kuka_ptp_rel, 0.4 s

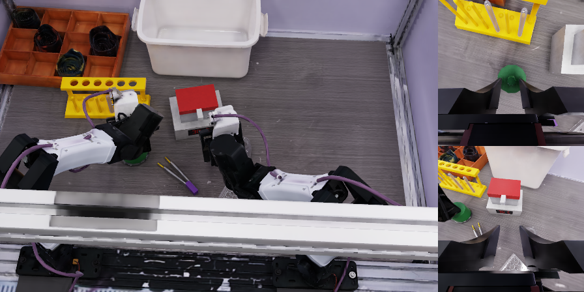R joints 52 79 33 24 33 11, 295 -59 133, 90 28 -32, 31 -95 3, 47. L joints -38 89 48 -18 -37 -42, 312 168 68, 69 22 -69, 27 -96 -3, 43. Camera -391 -88 1284, 50 2 -87, 5 -100 0

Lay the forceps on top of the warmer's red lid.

R: PTP_REL {A1 2.59, A2 6.60, A3 13.59, A4 -23.10, A5 -14.70, A6 -1.87}
R: GRIP(48.1)
L: PTP_REL {A1 -0.05, A2 -5.23, A3 5.29, A4 -12.52, A5 -1.42, A6 -2.73}
L: GRIP(43.8)
